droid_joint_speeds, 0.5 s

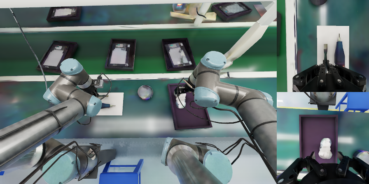R joints 72 -105 136 -121 -90 -21, 350 -277 103, 0 0 -100, -6 100 0, 87. L joints 64 -94 138 -134 -90 -115, 376 272 51, 0 0 -100, -100 1 0, 9. Camera 77 -11 753, 41 1 -91, -1 -100 -2

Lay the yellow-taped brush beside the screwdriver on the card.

[0.00, 0.00, 0.00, 0.00, 0.00, 0.00, 0.00, 0.00, 0.11, 0.05, -0.16, 0.00, 0.00, 0.96]
